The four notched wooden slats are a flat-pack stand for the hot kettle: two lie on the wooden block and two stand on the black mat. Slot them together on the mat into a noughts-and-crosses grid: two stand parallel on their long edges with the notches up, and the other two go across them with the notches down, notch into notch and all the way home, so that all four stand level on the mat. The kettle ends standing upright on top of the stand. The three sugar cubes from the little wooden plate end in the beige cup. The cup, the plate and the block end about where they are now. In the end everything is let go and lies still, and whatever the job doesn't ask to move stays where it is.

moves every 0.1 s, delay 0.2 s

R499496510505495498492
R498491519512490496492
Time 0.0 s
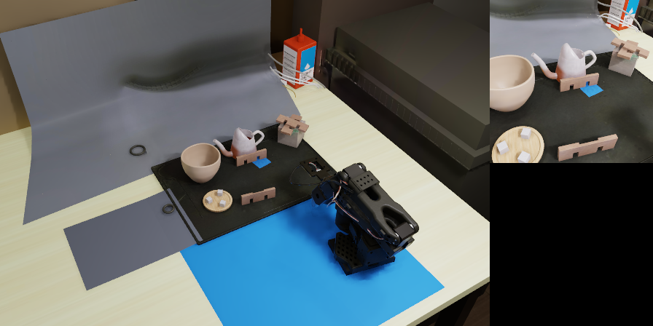C541 R540686430475589539411495455114

R499491521512490494487
R498492521512489494491
R499494520511489493487
R499493520511489493491
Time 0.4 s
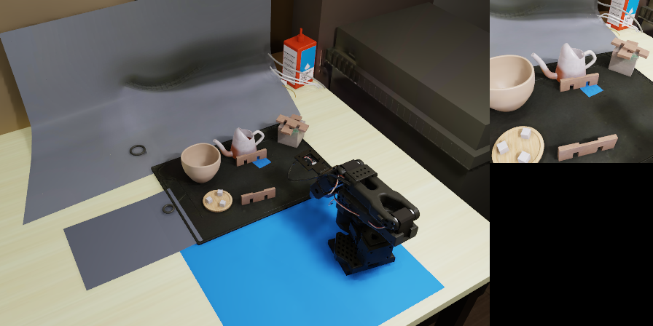C541 R539683437475584548418508443102

R498493519511489492488
R498493519511489492492
R499493519511490492488
R499493520511490491492
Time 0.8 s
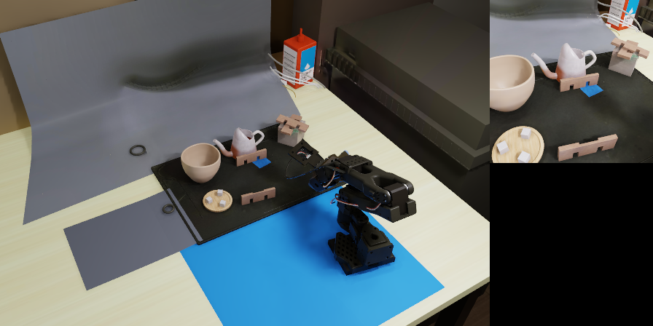C541 R539681445475579557431527433088

R498493520511490491488
R498494519511490491492
R498494519511490490489
R498494518511490490492
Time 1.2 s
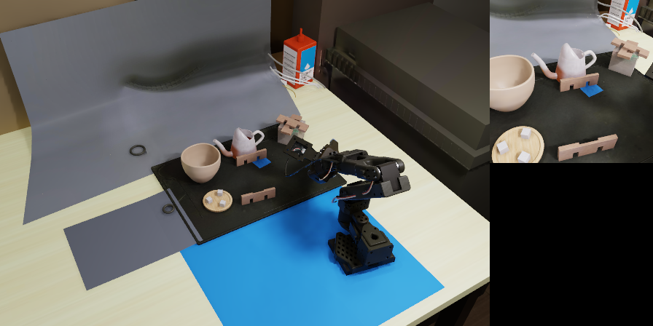C541 R538679452476573564447546429075

R499494519511491490489
R499493519511491490492
R498493518511491489489
R498493519511491489492
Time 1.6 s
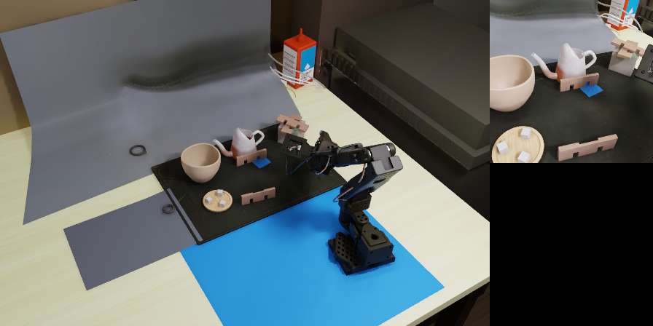C541 R538677459476566571465563430062

R498494519511492489489
R499493518511492489492
R499495511507495493495
R499496510506496494492
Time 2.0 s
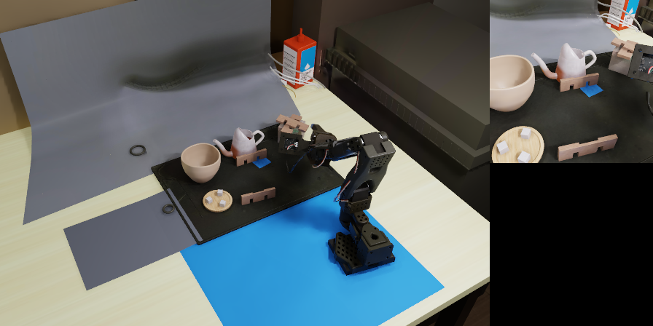C541 R537675466477559577486577437050

R499495513507495492493
R499495512507496493500
R499496508505497496500
R500497507504498496494
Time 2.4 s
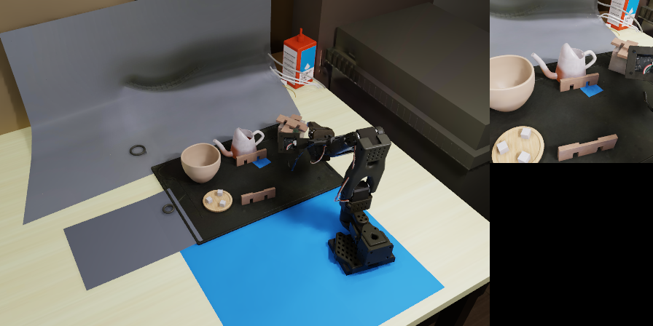C541 R536673470478556580499582443041

R499496508506497495494
R499496509506497495500
R499496509505497494500
R500496508505497495500
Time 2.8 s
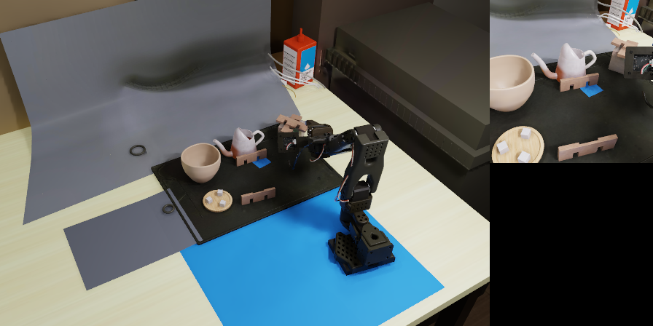C541 R536673473478553582506585447036

R500497505504499497500
R500498503
R499498502
R500498502
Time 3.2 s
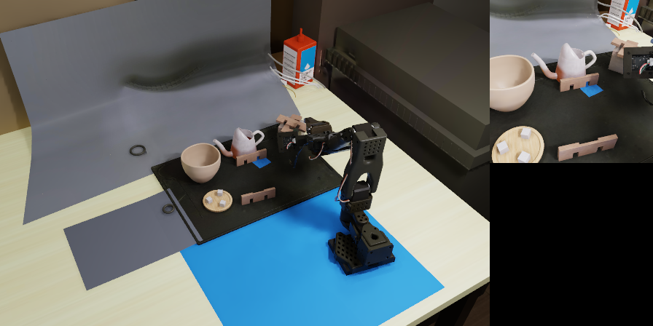C541 R536672475478551583512586451035

R500497503
R499497502
hold
hold
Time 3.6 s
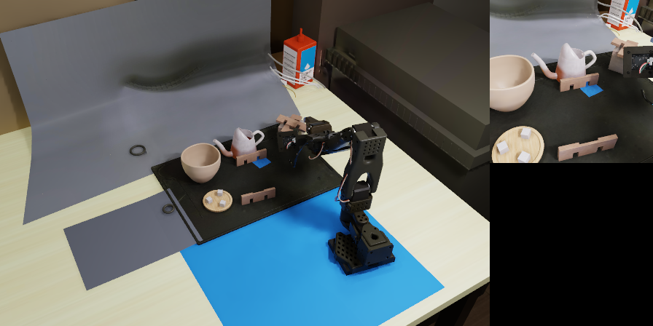C541 R536672475478550584512587451035

hold
hold
R499504506
R498507512
R498509513
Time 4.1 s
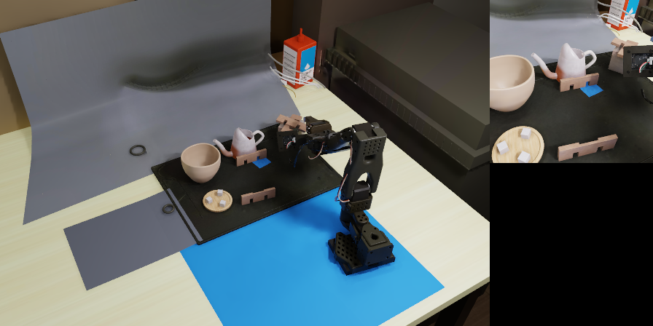C541 R536672476478549584512587452035

R498509513
R498504510499500500484
R499498508499500500484
R500491504499500500483
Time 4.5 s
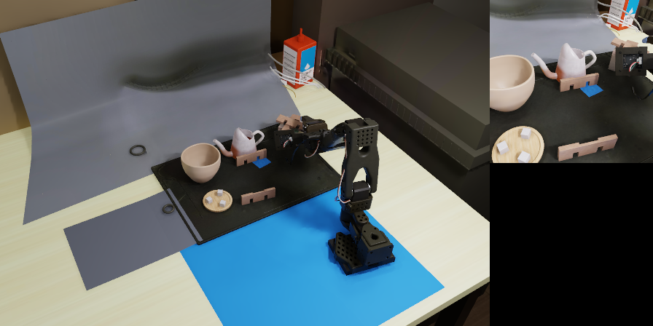C541 R535675481478549584512587453033

R500487501500500500491
R500486501501500500491
R500486501501500500494
R500486500500500500489
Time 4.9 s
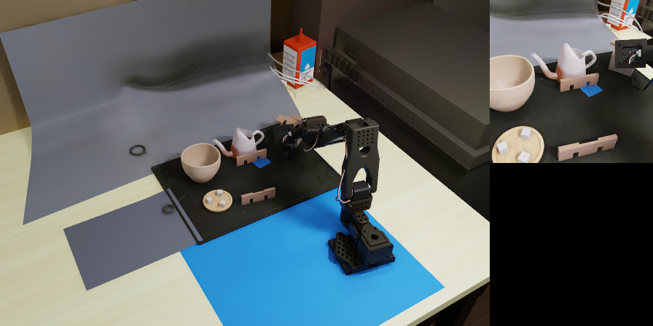C541 R535672482478551584513586451013

R500488499500500500491
R501494499499500500494
R500498500499500500495
hold
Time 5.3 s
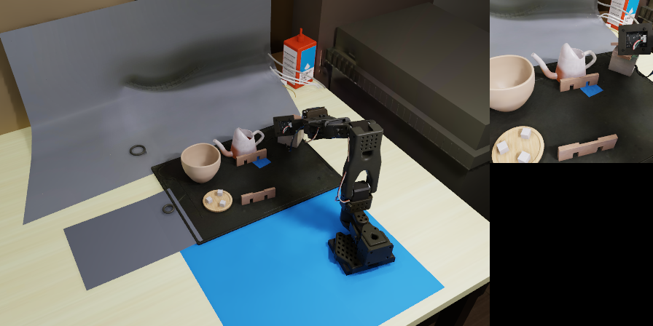C541 R535667483478549584513587452006

hold
hold
R498492494495502504496
R496485490491504508496
R495487488490505510496
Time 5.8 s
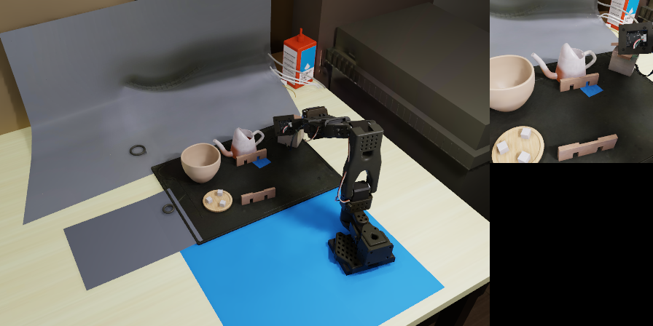C541 R535667482479552583512586450005

R497493488489506510496
R496497487489506509496
R495496487489506509496
R495496487488507509496
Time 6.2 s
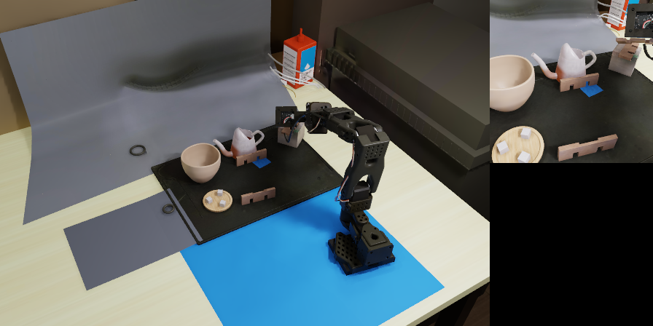C541 R536664477480563575495576435005

R495496487488507508496
R495496487489507507496
R496497487489508507496
R496497487489508507496
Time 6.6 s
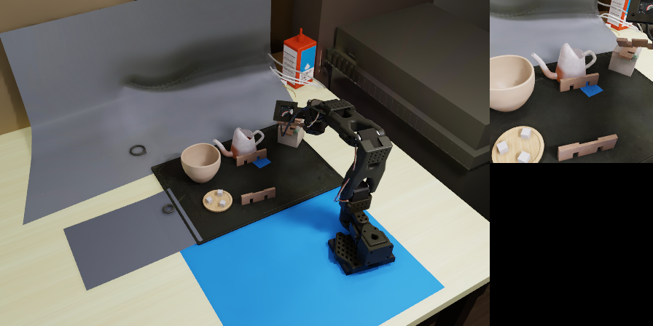C541 R535663472481574565478561424005

R496497486489508506496
R496497486488509506496
R495498486488509505496
R496498487488509504496
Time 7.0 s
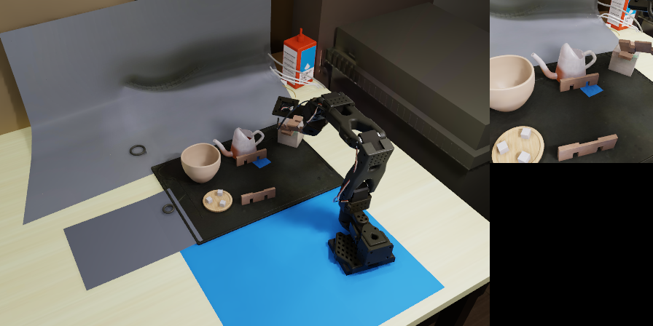C541 R535663466482583553461544419005

R496499487488510503496
R496500488489510503496
R496502488488510502496
R497503490488511501496
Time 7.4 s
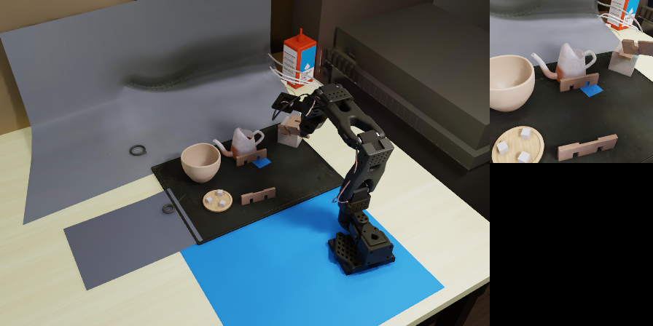C541 R534661461484589542446528421005

R497504491489511501496
R497506492489512500496
R497507493489512500496
R498509495489512499496
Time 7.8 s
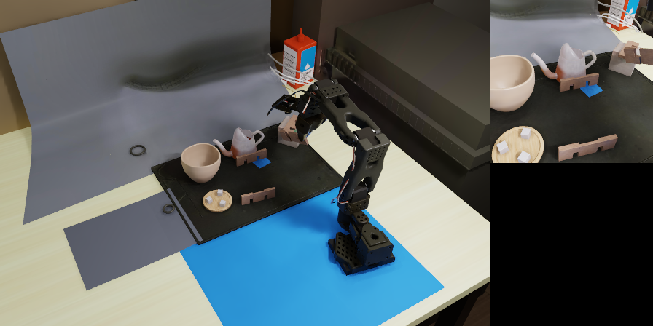C541 R534663457489595529431513428005

R498510496490512499496
R497511497490513498496
R498512497490513498496
R498513498491513497496
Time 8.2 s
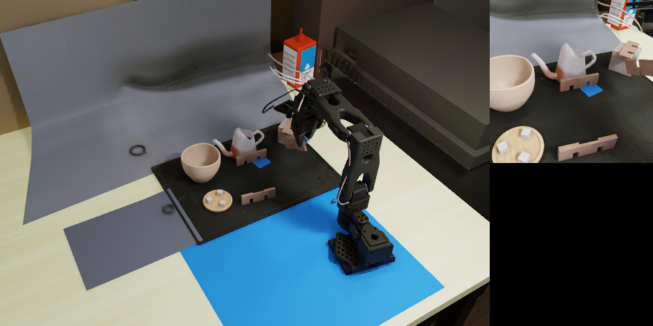C541 R534666455494599516418504443005

R498513498491513497496
R498517497493509497508
R499520496495505498500
R500517493
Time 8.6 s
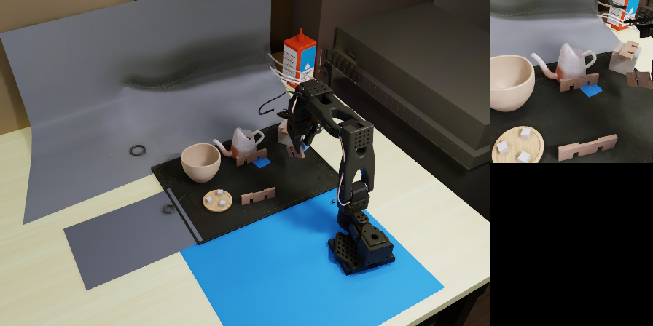C541 R534672455499600504408501460005

R503515487499500500500
R503515487
R503516488
R501512491
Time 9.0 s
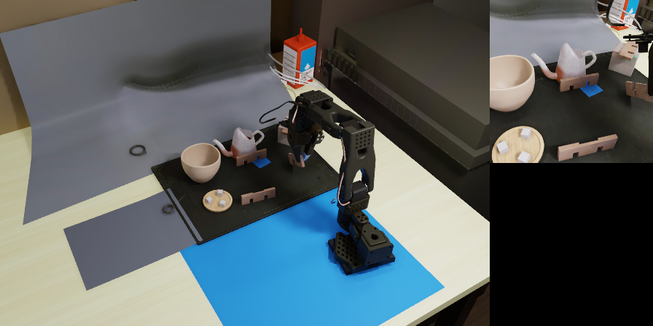C541 R535677453499600504407501463006

R499509494
R499509494
R499509494
R499506496
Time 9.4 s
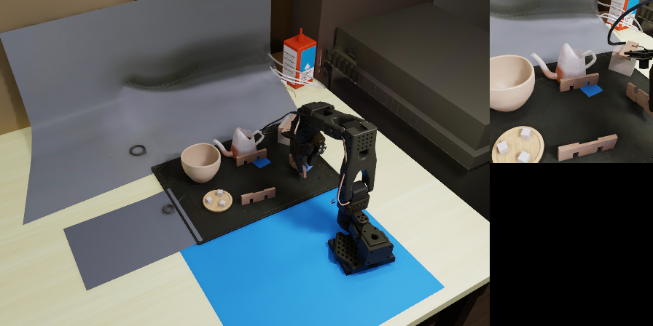C541 R536682451500600502407501464006

R499506496
R499507495498499499500
R499507495
R499504497
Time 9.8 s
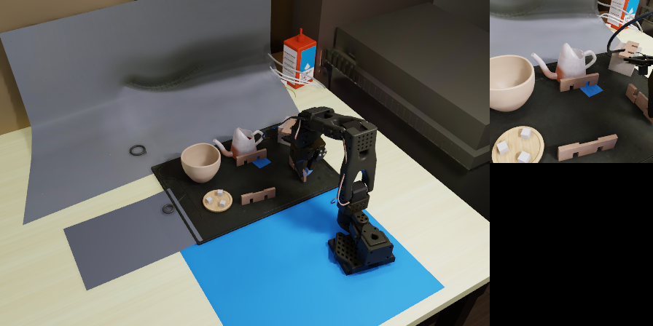C541 R536684450500600503407501463006

R499501497499500500500
R498501497
R498501497
R499501497
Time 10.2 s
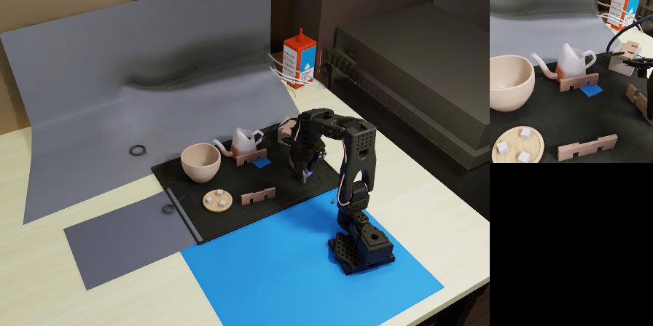C541 R536685450500600502407501464006

R499501497
R499501497
R499502497
R499501498
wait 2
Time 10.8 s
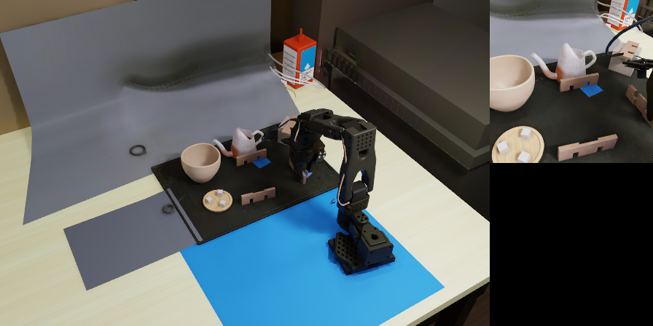C541 R536685449500600502407501464006

hold
R500500500500499500514
R500500500500500500509
R500500500500500500505
hold
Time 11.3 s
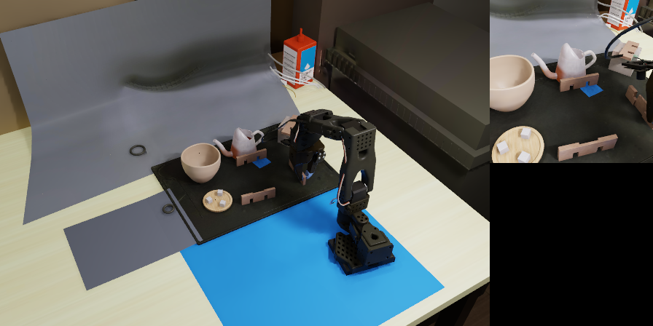C541 R536685449500600501407501463012

hold
hold
R499499501
R497498501501498501500
R498499501
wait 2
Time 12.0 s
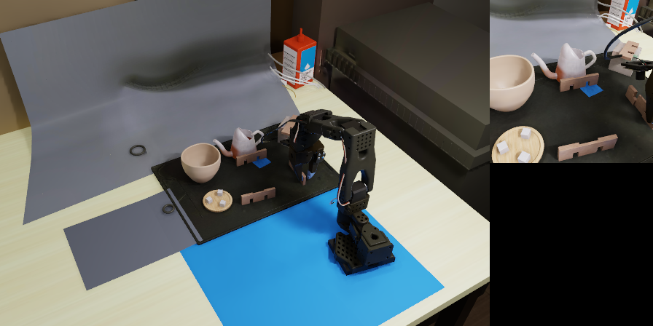C541 R535685449500600501407501462015

hold
R500490500
R500481500
R499476502
R499474502
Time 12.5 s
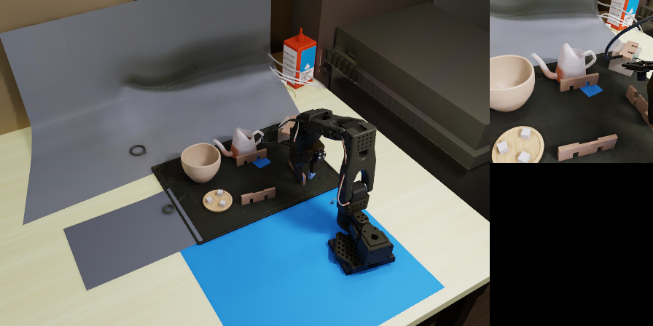C541 R536683448501600499407501462015

R499484502502482501500
R499495502502464501500
R499499501501462500500
R500499500500463499500
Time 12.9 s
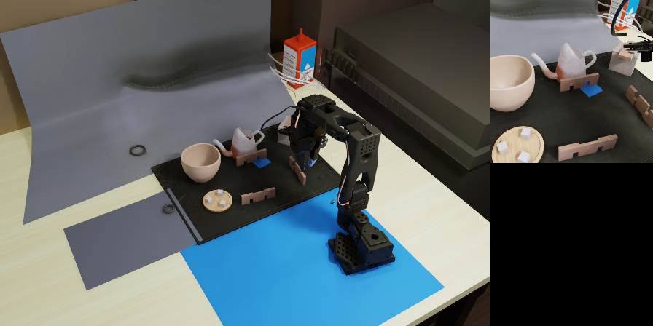C541 R535676448501600501417501445015

R501500500500462499500
R501500500500462499500
R501500500500463499500
R501500500501463500500
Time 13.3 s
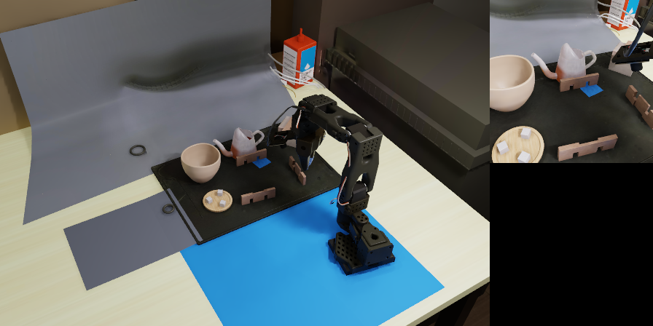C541 R535675448500600501463501407015

R501499506507478502500
R500498512512493505500
R500498514514496506500
R499499514515496506500
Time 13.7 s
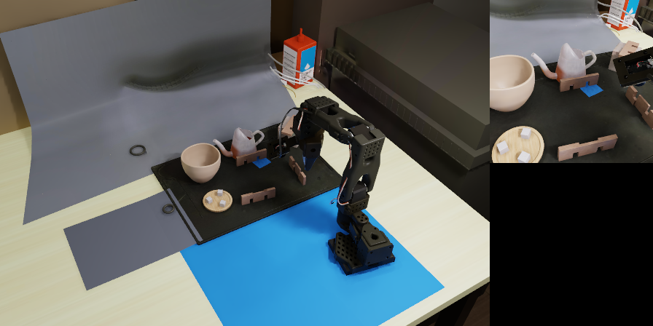C541 R534675450497600507506507400015

R499499513515497505506
R499498513514497505506
R499498513515497504506
R499498513515497504500
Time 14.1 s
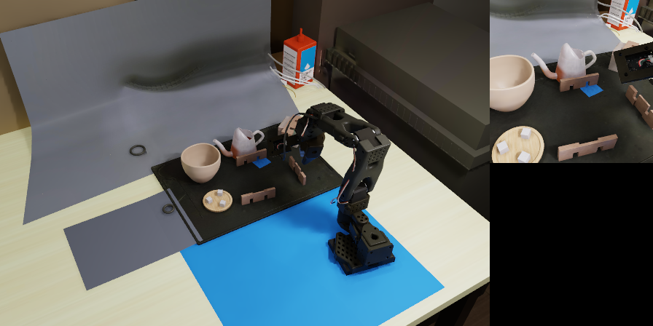C541 R532675455488595528512530405018

R499498513515497503500
R499498513515497503500
R499499512515497503506
R500500512515497502505
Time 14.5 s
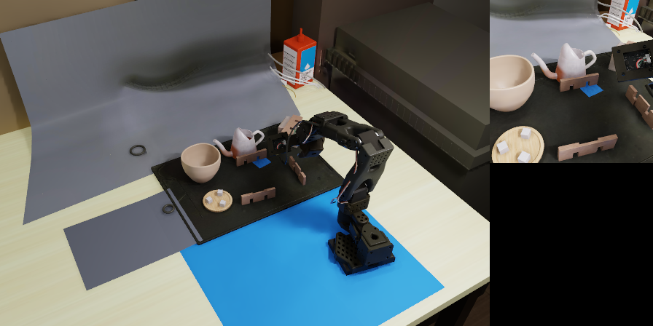C541 R530674461480585548515551415022

R500500512514498502506
R500500512514498502500
R502502507508499500500
R502502506506500500500
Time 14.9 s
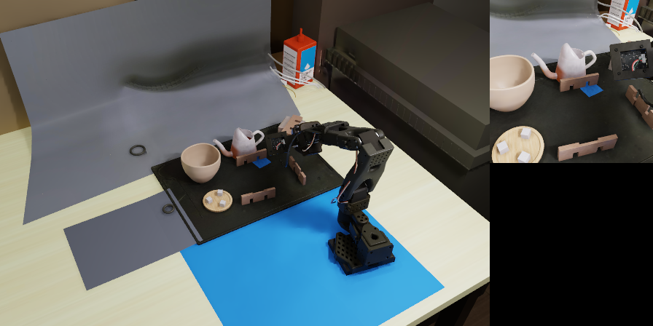C541 R528672467472570566517571432028

R501500508509499501500
R502501507509499500500
R502502507508499500505
R501502507508500500505
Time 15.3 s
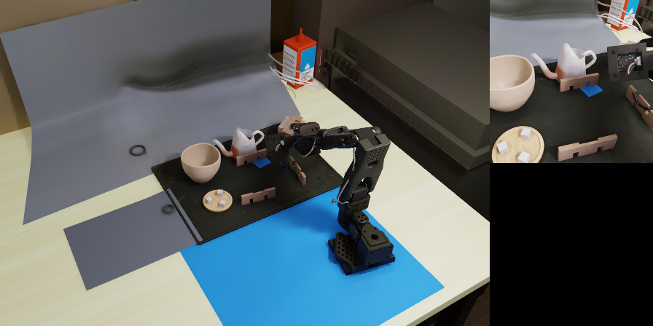C541 R528671470469560574518580443029

R501501507508500501500
R502501505506500500500
R503502503
R504502501
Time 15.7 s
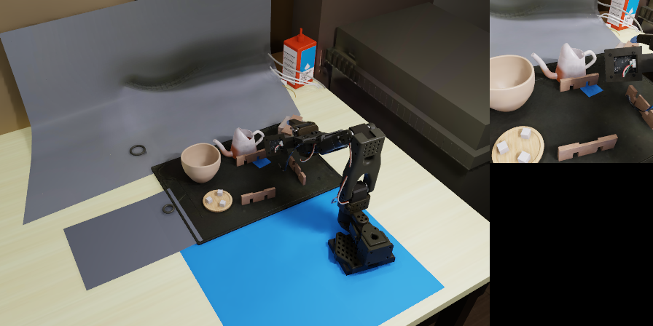C541 R527671472467549580518587454033

R504501501
R503500501
R503501501
R503500501
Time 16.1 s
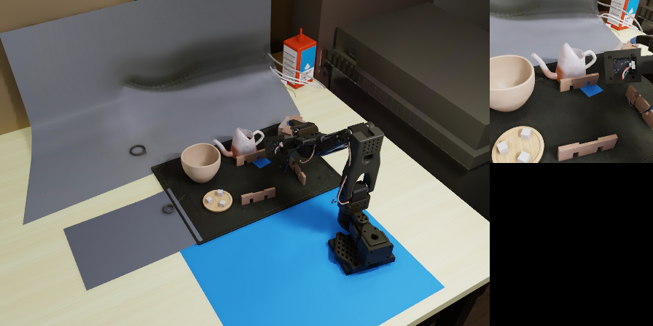C541 R527671473467549581519587455033

hold
hold
hold
hold
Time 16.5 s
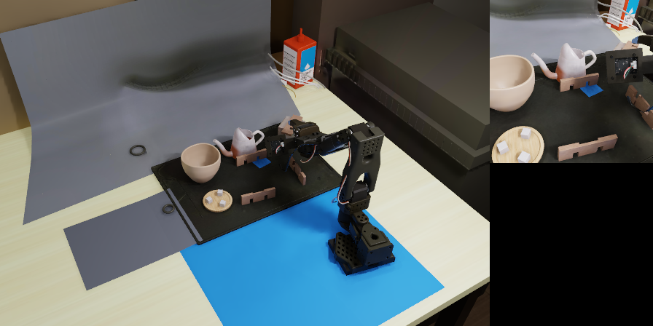C541 R527672473468549581518587455033

R498502507
R495505513501500501500
R494505515
R494506514
R495501512501500500485
R497496509500500500485
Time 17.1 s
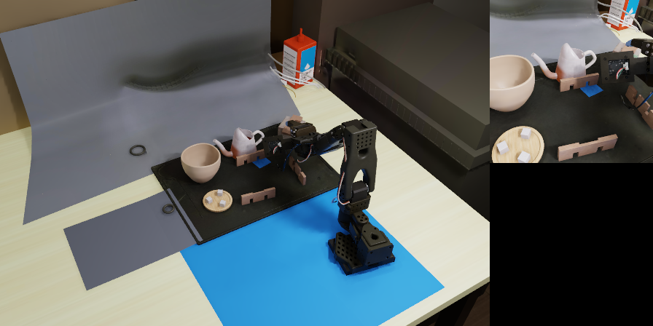C541 R526675477468550581519587454033

R498490505500500500484
R499486502501500501491
R500484502502500501491
R500484502501500500494
